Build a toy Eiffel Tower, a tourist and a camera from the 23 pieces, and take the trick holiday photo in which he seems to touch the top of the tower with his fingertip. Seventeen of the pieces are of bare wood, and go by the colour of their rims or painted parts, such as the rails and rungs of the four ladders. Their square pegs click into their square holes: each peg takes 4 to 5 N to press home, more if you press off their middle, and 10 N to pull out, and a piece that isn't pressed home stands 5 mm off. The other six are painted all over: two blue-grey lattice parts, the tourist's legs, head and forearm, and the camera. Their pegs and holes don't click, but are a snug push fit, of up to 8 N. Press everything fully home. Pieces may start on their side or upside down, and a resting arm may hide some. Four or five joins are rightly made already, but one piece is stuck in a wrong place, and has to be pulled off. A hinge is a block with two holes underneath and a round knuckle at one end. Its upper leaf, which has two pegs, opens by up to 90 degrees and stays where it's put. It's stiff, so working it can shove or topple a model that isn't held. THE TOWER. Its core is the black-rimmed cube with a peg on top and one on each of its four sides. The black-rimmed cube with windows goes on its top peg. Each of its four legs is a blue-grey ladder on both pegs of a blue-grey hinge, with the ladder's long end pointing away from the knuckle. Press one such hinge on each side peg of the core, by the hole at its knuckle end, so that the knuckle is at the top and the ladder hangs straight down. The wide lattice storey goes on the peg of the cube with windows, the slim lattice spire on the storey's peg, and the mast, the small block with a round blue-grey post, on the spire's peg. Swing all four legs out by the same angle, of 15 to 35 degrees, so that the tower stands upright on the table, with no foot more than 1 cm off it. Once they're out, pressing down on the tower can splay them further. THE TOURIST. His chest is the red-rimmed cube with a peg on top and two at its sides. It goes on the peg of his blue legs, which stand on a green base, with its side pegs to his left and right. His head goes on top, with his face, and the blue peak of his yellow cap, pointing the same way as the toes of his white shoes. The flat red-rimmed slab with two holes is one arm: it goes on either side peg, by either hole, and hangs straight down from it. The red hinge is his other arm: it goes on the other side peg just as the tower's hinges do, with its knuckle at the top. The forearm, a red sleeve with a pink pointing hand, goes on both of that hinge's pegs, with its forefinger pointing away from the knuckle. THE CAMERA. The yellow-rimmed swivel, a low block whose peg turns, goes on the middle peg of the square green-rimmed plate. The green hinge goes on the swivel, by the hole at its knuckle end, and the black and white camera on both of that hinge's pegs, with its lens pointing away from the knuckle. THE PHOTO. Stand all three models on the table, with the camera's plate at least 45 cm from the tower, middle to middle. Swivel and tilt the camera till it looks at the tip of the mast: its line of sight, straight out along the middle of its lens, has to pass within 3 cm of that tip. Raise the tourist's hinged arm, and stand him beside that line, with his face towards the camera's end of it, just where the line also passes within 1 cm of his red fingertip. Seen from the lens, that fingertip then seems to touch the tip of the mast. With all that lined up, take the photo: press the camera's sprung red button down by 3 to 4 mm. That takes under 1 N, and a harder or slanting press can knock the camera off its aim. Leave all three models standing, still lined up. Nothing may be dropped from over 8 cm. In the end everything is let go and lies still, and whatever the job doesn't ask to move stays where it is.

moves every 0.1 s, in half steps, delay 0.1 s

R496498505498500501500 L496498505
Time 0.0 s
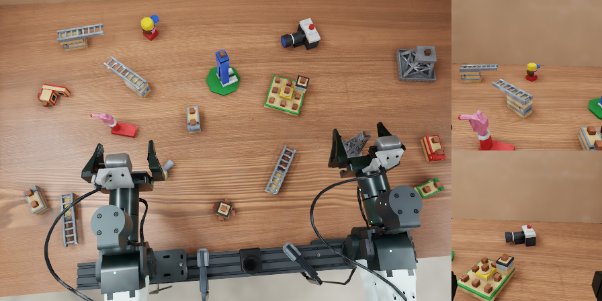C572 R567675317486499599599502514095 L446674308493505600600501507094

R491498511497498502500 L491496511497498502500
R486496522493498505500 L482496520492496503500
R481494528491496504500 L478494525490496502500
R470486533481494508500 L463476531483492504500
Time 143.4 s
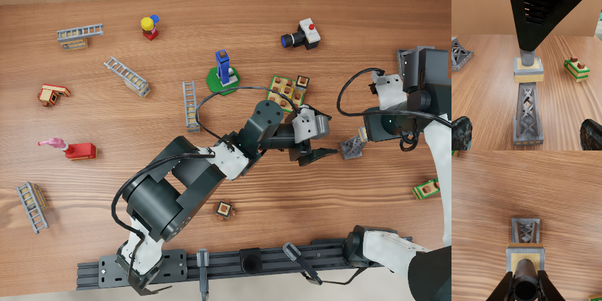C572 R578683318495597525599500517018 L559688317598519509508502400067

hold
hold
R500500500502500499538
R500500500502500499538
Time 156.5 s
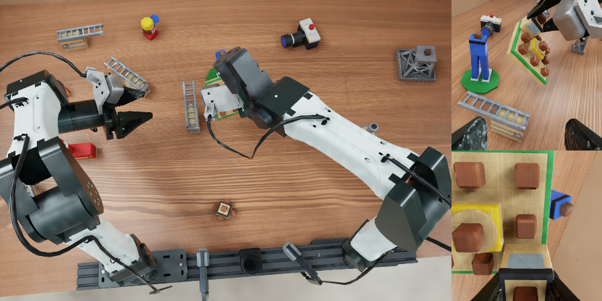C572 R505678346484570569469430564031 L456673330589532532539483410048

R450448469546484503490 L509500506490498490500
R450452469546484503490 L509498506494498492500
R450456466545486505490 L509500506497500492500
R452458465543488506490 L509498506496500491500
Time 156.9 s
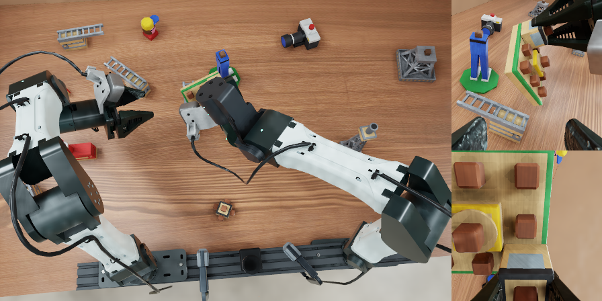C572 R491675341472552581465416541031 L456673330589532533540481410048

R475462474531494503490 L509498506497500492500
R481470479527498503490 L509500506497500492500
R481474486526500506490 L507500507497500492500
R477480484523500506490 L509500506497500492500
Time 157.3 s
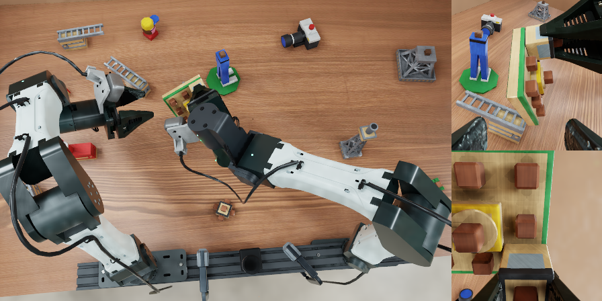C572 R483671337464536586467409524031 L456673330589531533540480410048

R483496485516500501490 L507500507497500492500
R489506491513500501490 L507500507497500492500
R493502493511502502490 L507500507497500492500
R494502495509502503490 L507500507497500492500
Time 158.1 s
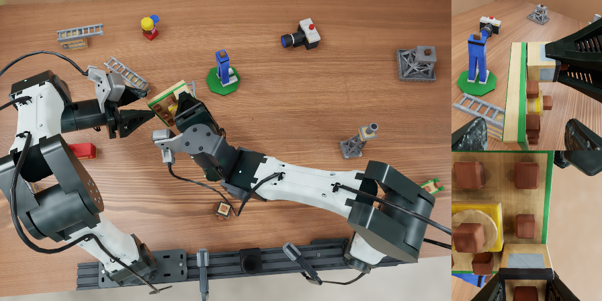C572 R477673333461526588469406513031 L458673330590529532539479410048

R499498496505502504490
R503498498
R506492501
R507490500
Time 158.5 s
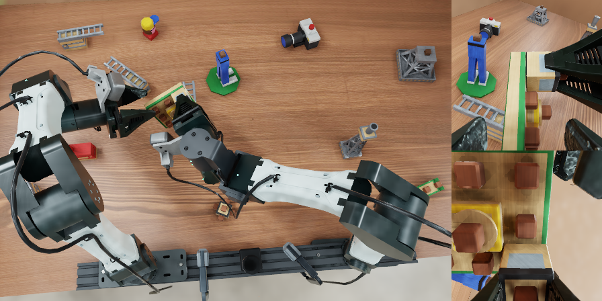C572 R476674333460524588469406512031 L458673330590529532539479410048

R507490500
R506490501
R506490501
R506490501
R506490501
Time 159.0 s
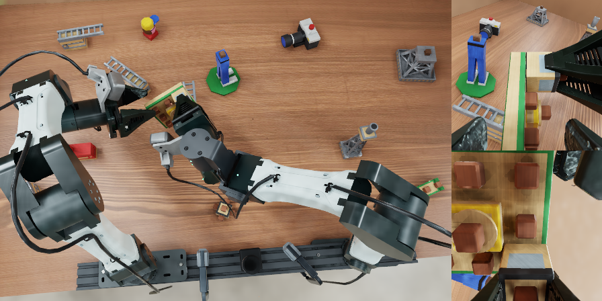C572 R476674333460524589469406512031 L458673330590529532539478411048

R506490501
R506492501
R504492499
R504492499
R503492501
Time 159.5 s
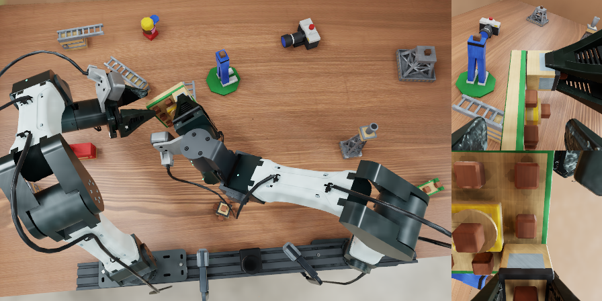C572 R476674333461524589469406512031 L458673330590529532539478411048

R502492499
R502492499
R502492499
R502492499
R502492499
R502492499
R502492499
R502492499 L497504502
R502492499 L492510503501500497500
R502492499 L492508503
R500492500 L493506505
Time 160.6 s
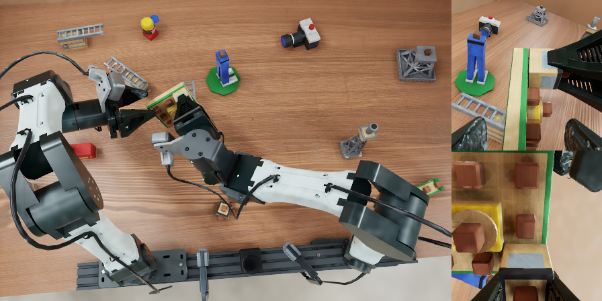C572 R476674333461524589469406512031 L458675330591528531538475411048

R501492502 L493500505
R501492502 L495498503
R501492502 L495498503
R501492502 L496496501
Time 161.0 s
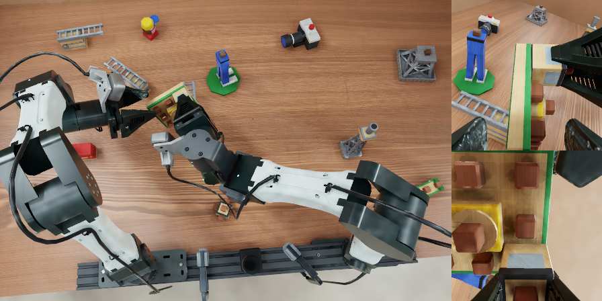C572 R476674333461524589469406512031 L457675331591528531538475411048

R501492502 L496496501
R501492502 L496496501
R501492502 L496496501
R501494502 L496496501
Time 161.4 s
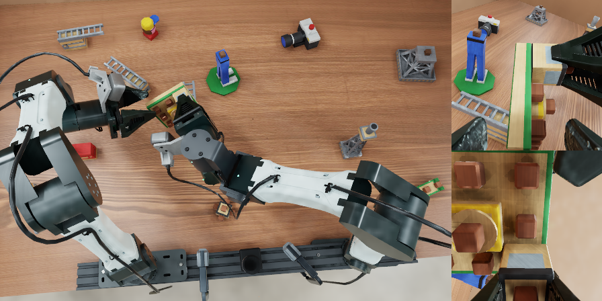C572 R476674333461523589470405511031 L457675331591528531538476411048

R500496500 L497496502
L497496502
L496498501
L496498501
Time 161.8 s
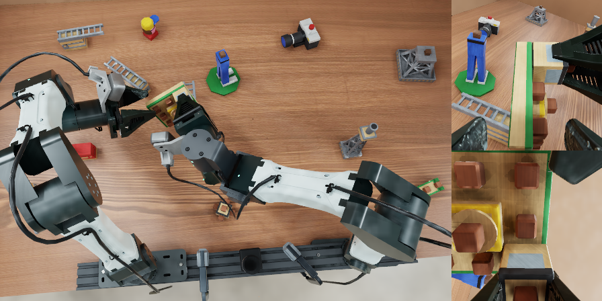C572 R476673333461523589470405511031 L457675331591528531538477410048

hold
L496500501
hold
hold
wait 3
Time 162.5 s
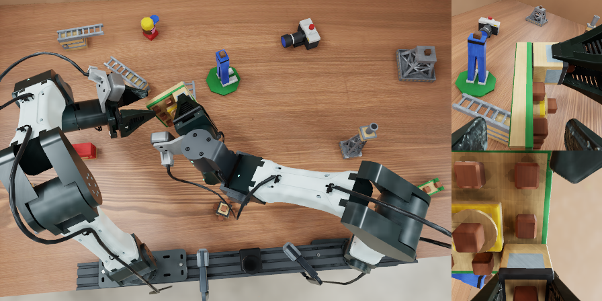C572 R476673333461523589470405511031 L457675331591528532538478410048

hold
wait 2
L512500499
L522498497497502499500
L531498496
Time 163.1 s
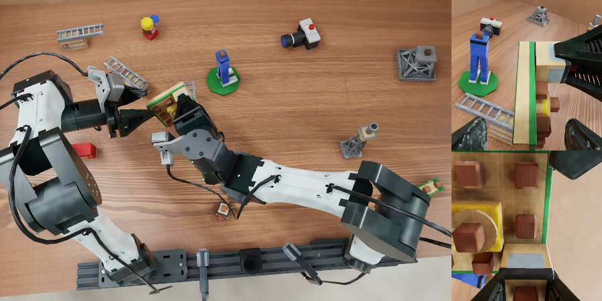C572 R476673333461523589470405511031 L456675332590528533539480410048

L536496492493502497500
L538494491493500497500
L535492491493500497500
L535492491489500495500
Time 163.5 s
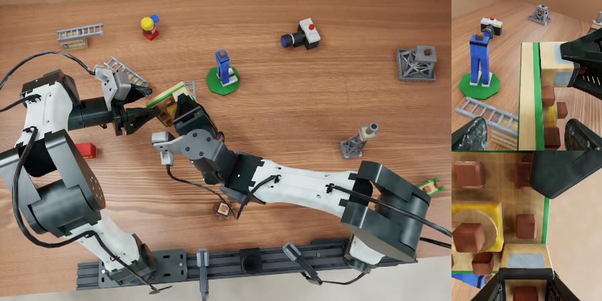C572 R476673333461523589470405511031 L460676333590528532538481410048

L535496491489500495500
L535496491492500496500
L534494489492500496500
L532494490489500495500
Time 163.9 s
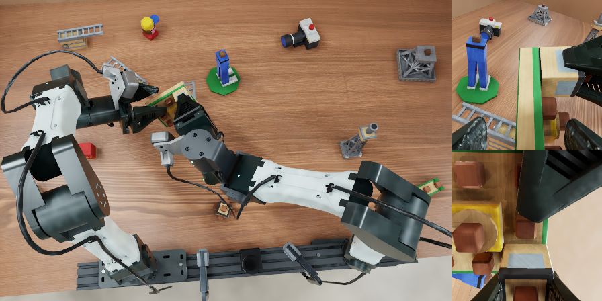C572 R476673333461523589470405511031 L463677334590528532538482409048

L531496488489500495500
L525496487489500495500
L524494486491500497500
L521494488493500497500
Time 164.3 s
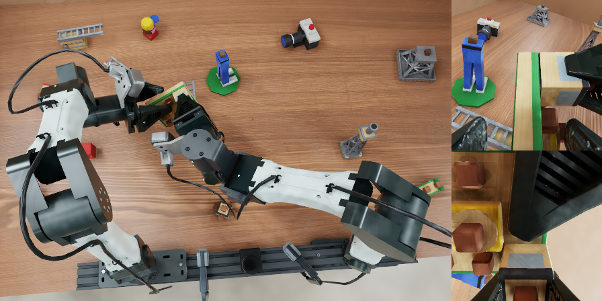C572 R476673333461523589470405511031 L466678335591528532538479410048

L519494492
L514494495496500498500
L513494494
L513494491
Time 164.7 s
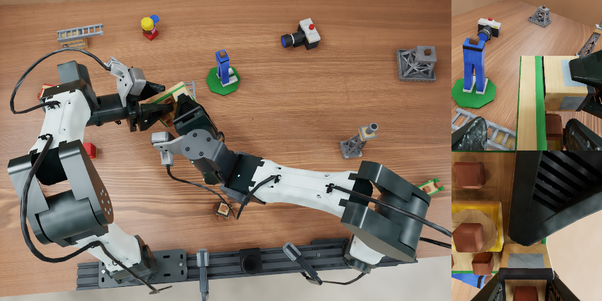C572 R476673333461523589470405511031 L466678336590528532539478410048

L514494488
L514494488
L514494488
L514494488
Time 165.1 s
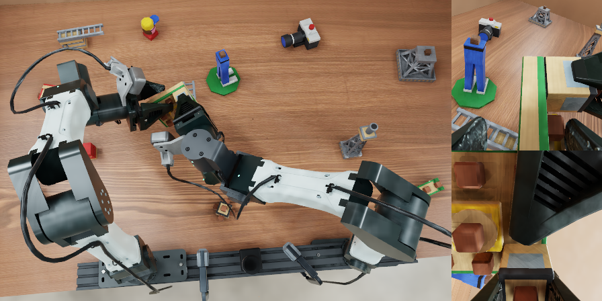C572 R476673333461523589470405511031 L466678336590528532539478411048

L514494488
L514494488
L514494488
L514494488
L510494490
L505494494
L502498496
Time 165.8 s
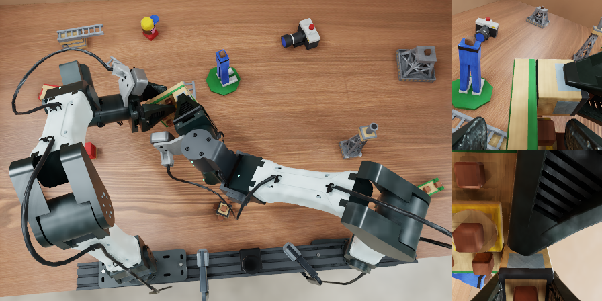C572 R476673333461523589470405511031 L467677335591528532538477410048

hold
hold
hold
hold
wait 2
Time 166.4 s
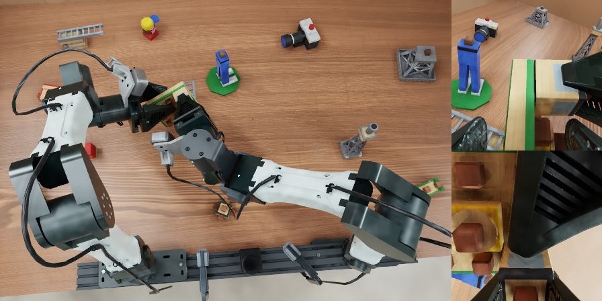C572 R476673333461523589470405511031 L468677335591528532538477411048

hold
hold
L500500500500500500464
L500500500500500500464
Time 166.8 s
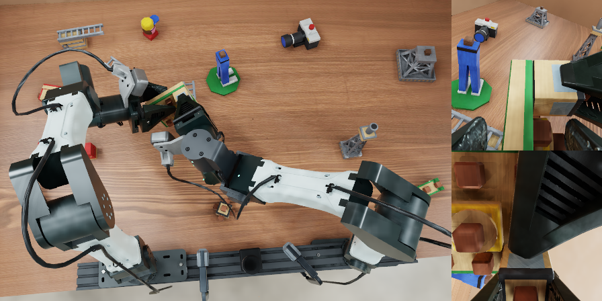C572 R477673333461523589470405511031 L468677334591528532538477410028

L500500500500500500483
L500500500501500502486
L500500500501500502486
L500500500501500502486
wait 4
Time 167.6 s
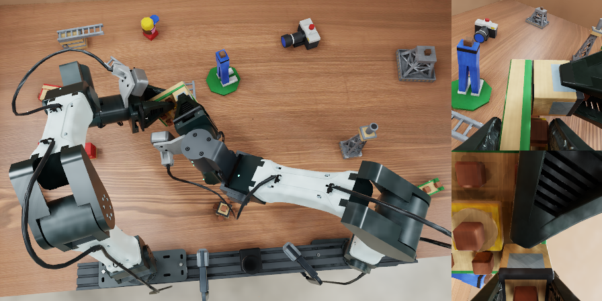C572 R477673333461523589470405511031 L468677334591528532538477411027

R497496495 L490506510503496505490
R494494487501496502490 L478510518506494508490
R490490482 L471514525506492513490
R487488477501492502490 L464518529507492517490
R482484471501490504490 L455522536509488520490
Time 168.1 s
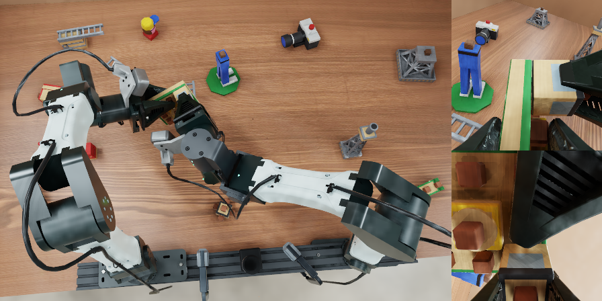C572 R477673333462523590470405511031 L468677335591527532538480410027

R481482465501490504490 L445526543512486524490
R477480460502488506490 L437528549512484528490
R475480454500486507490 L430532551514482531490
R473480451500486507490 L427534553514482534490
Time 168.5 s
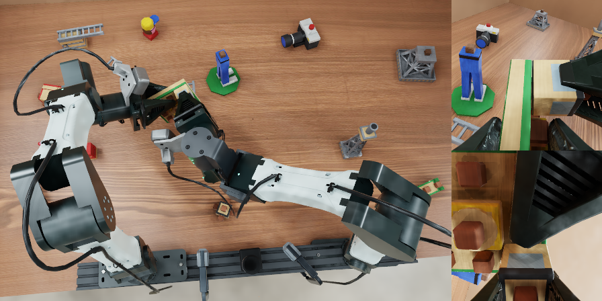C572 R477672334463522590469405511031 L469676336591526532538481409027

R471480447500484507490 L421536555514480534490
R470478443500484507490 L415540556513478537490
R469478441501484509490 L413540560515476539490
R468478437500482510490 L407544562514474541490
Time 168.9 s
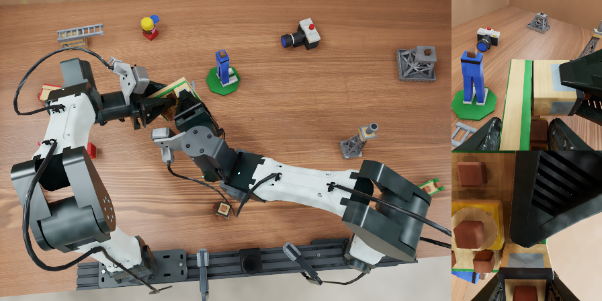C572 R478672335464522591469406510030 L469675337591524533537484409027

R467480435500482510490 L406546560512474542490
R466482433498482511490 L403548560511474544490
R465480432498482511490 L401548561512472545490
R465480432498480511490 L401548561512472545490
R465480432498482511490 L401548561512472545490
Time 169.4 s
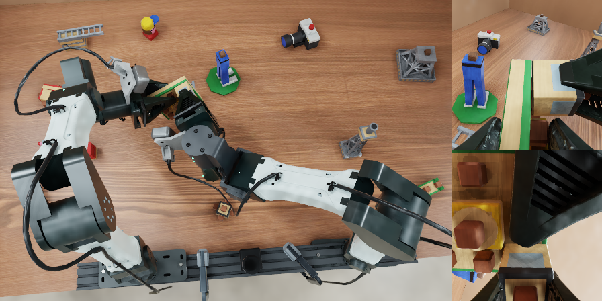C572 R478671335464521591468406510030 L469675337591524533537484409027

R465482432498482511490 L401550561512472545490
R465482432498482511490 L401550561512472545490
R465482432496480512490 L401550561510472546490
R465482432496480512490 L401550561510472546490
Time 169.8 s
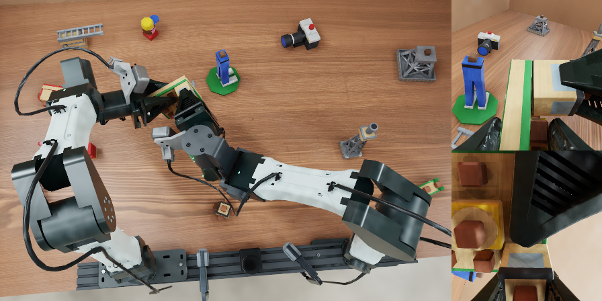C572 R478671335464521591468406509030 L469675337591523533537484408027

R465482432496480512490 L401550561510472546490
R466482433496482512490 L401550561510472546490
R466482433498482511490 L401550561510472546490
R466482433496482512490 L401550561510472546490
R465482432496482512490 L401550561510472546490
R465482432496482512490 L401550561510472546490
R465482432496482512490 L401550561510472546490
R500500500500500500490 L500500500500500500490
hold
R499504503 L503500498
R498504501
R498504501
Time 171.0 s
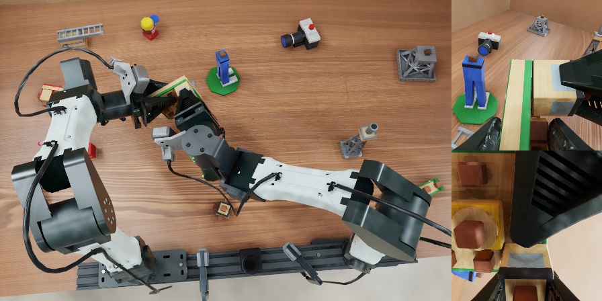C572 R478671335464521591468406509030 L469675337591523534538484409027

R498504501 L497502499
R498506501 L497504499
R498506501
R498504501 L498502501503502501490
R498506501
R498506501
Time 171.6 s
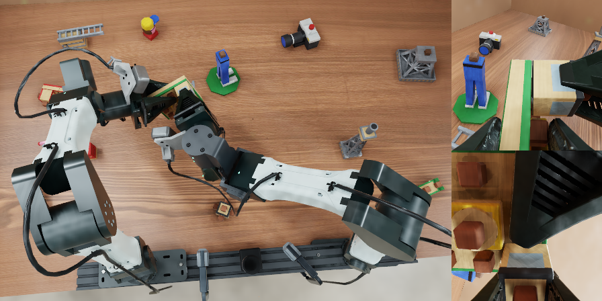C572 R478671335464521591468406509030 L469675337591524534538483409027

R498504501
R498504501
R499504503 L501500504
R499504503 L501500504
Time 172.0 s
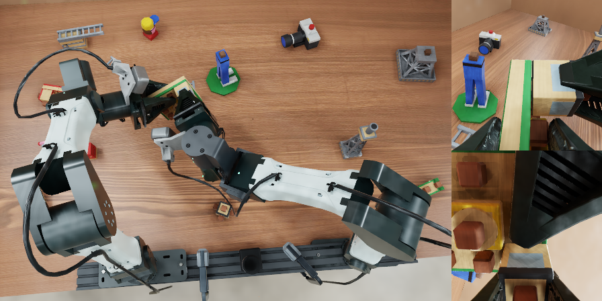C572 R478671335464521591468406509030 L469675337591524534538484409027

R499506503 L501502504
R498504501 L501502504
R498506501 L501502504
R498504501 L501502504
R499506503 L501502504
R499506503 L501502504
R498504501 L501502504
R498506501 L501502504
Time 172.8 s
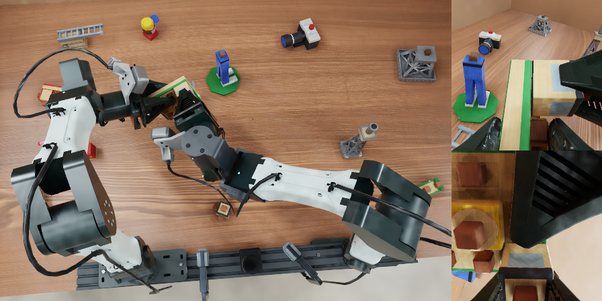C572 R478671335464521591468406509030 L469675337591524534538484409027

R499506503 L501502504
R499506503
R498506501
R498506501
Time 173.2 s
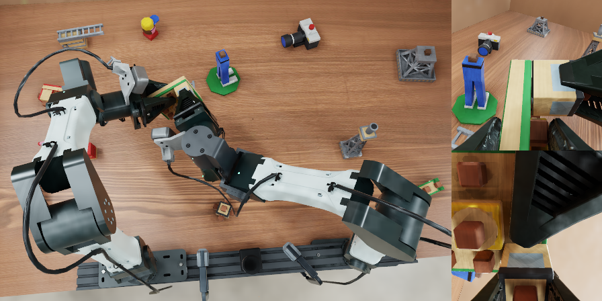C572 R478671335464521591467406509030 L469675337592523533537484409027

R498504501
R500502500
R499500498
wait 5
R495498493504498502490 L490506510502496506490
R492496488507498503490 L483510517505494511490
R491498484507496503490 L473516524507492514490
R487500475502496503490 L464524529506488520490
R483502468501492504490 L456530535505484525490
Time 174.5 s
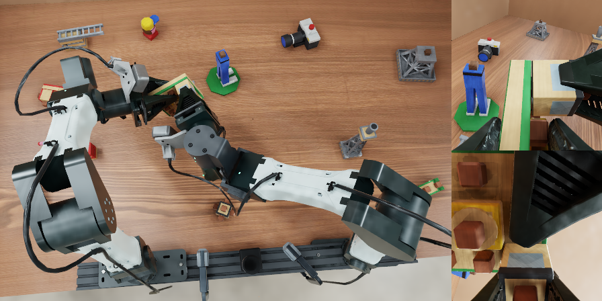C572 R478670336465518592467406506030 L470673338592520533536488407027

R478500462501492504490 L446536542506480530490
R475500457501490504490 L435540547508478536490
R472500449499488506490 L428544550507474539490
R470500446499486506490 L423546554508472540490
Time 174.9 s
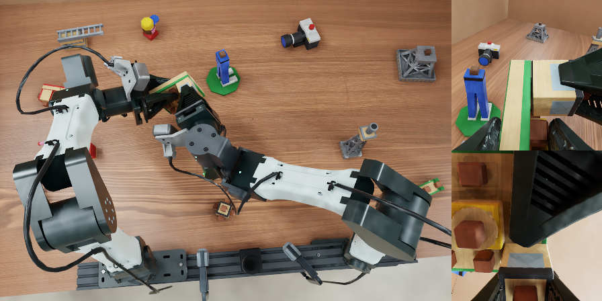C572 R479669336465517592467406505030 L470673339593519533535489407027

R468500444499486506490 L418548557508470543490
R466500441497484507490 L412552559507468546490
R466500436497484507490 L406554560509466548490
R463500433497484507490 L401554564508464550490
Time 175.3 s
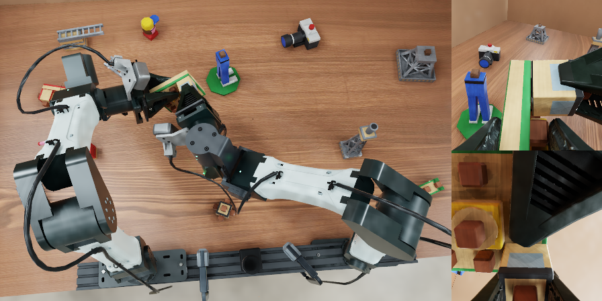C572 R479669337466517592467406505030 L471672339593518532535490407027

R462500431497482507490 L399556565508464550490
R462498431497482507490 L397556566509462552490
R461498430497482507490 L396556567509462552490
R461498430497482507490 L395556566508462553490
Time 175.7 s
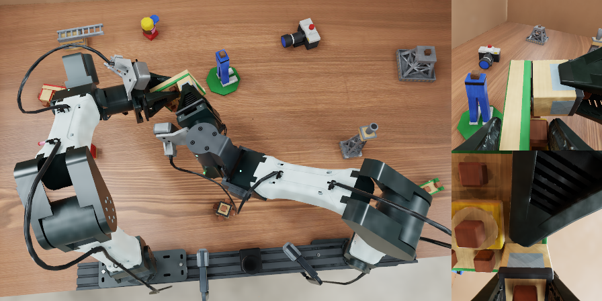C572 R480669337466517593466406505030 L471672340593518532534491406027

R460498428497482507490 L395558566508462553490
R460498428497482507490 L395556566508462553490
R460500428497482507490 L395556566508462553490
R460500428497482507490 L395556566508462553490
R460498428497482507490 L395556566508462553490
R460498428497482507490 L395556566508460553490
R460498428497482507490 L395556566508460553490
R460498428497482507490 L395558566506460551490
R460500428497482507490 L394558564506460551490
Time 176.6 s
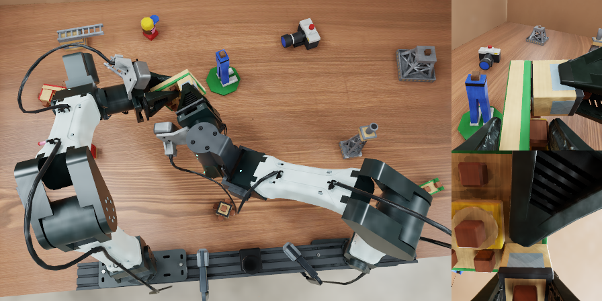C572 R480669337466517593466406505030 L471672340593518532534492406027

R459500426496482508490 L394558564506460551490
R459500426496482508490 L394558564506460551490
R459500426496482508490 L394558564506460551490
R500500500500500500490 L500500500500500500490
hold
R499502503 L503500498
hold
R497504499 L495504496
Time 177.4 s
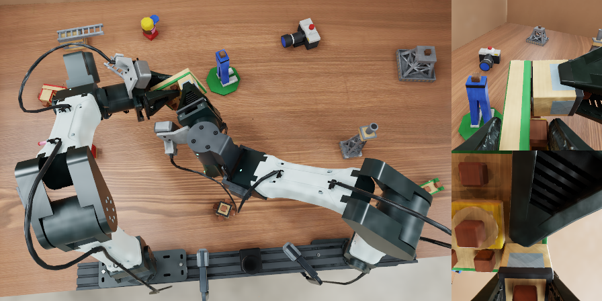C572 R480668338467517593466406504030 L471672341593517532534492406027

R495504496 L493504493
R495504496 L493504493
R495504496 L495502493
R495504496 L498500497501500502490
R495504496
R495504496
R498504497
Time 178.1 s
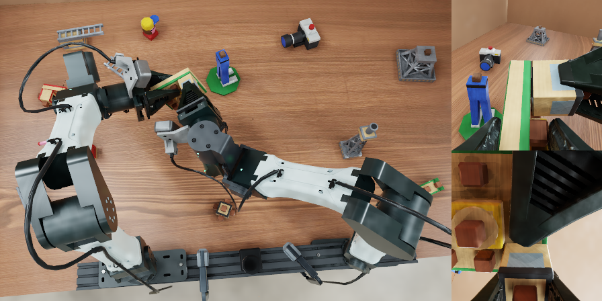C572 R480668338466517593466406504030 L471672340593518532534492406027

R498504497
R498504497
R499504498
R499504498
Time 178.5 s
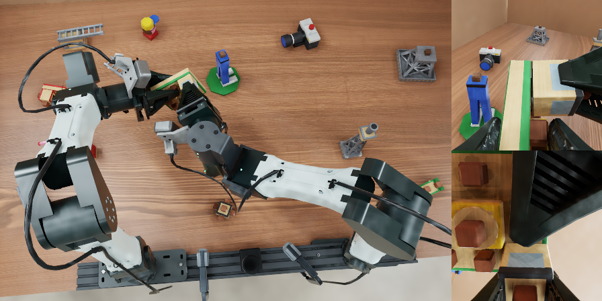C572 R480668338466517593466406504030 L471672340593518532534492406027

R499504498
R499504498
R499504498
R499504498
R499504498
hold
R499504498
hold
R500502500
hold
R500500500
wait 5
R495500493506500501490 L492506510503496505490
R492500488508500502490 L482510520505492511490
